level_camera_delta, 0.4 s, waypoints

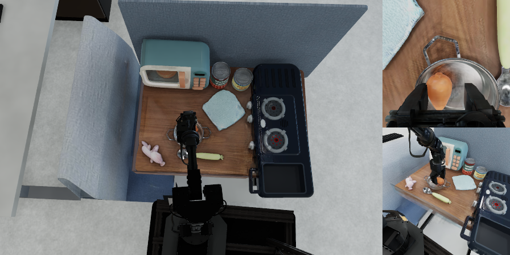R -4 923 247, 3 99 10, -24 10 -97, 48. Camera 959, 0 96 27, 100 0 0

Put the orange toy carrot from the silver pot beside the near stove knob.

R497513494500500500499
